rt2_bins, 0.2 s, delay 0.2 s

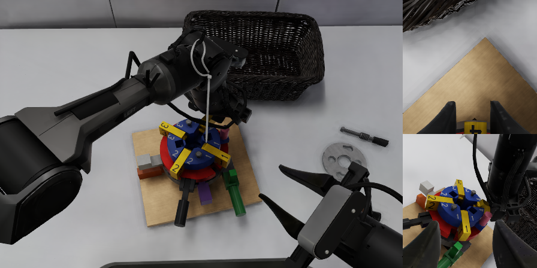R 171 -94 246, 68 65 -33, 73 -57 37, 39. L 382 -26 98, 26 -14 -96, -50 -86 -1, 23. Camera -9 9 698, 50 -1 -87, -1 -100 1

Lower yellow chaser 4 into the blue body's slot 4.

0 128 128 128 128 128 128 154 128 128 128 129 128 128 199
